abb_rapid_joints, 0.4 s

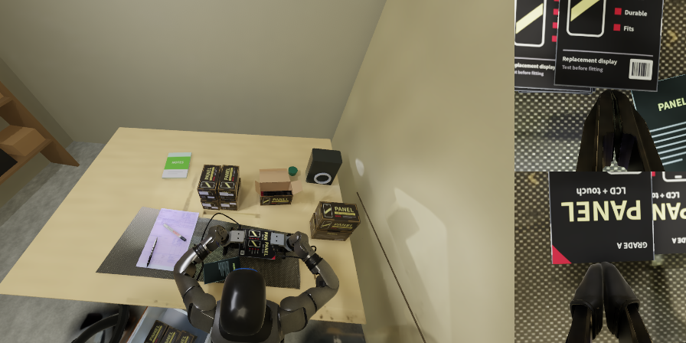R joints -56 -64 37 -11 17 44 74, 273 -121 53, 1 51 -86, 99 -10 -4, 0. L joints -64 51 -45 -2 -12 45 -74, 283 65 53, -4 -50 -87, -100 2 4, 0. Camera -72 -17 1042, 64 0 -77, 2 -100 2
T_ROB_R: MoveAbsJ [-55.8,-64.0,36.8,-10.5,17.4,43.6,74.1], vmax, fine, tool0;
T_ROB_R: g_MoveTo 0.0;
T_ROB_L: MoveAbsJ [-64.4,50.8,-45.3,-2.0,-12.5,45.3,-74.2], vmax, fine, tool0;
T_ROB_L: g_MoveTo 0.0;

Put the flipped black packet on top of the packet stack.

T_ROB_R: MoveAbsJ [-59.4,-64.1,40.3,-9.7,20.1,41.4,72.2], vmax, fine, tool0;
T_ROB_L: MoveAbsJ [-65.4,50.0,-45.2,-1.7,-13.7,44.0,-73.3], vmax, fine, tool0;
